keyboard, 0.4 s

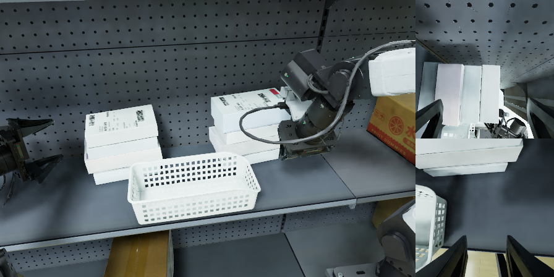R 182 390 527, -13 89 44, 97 2 25, 43. L -351 386 567, 65 5 76, 0 -100 6, 90. Camera 503, 0 56 83, 100 0 0

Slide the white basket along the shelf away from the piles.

R> a39 f3 s6 k1 L> x1
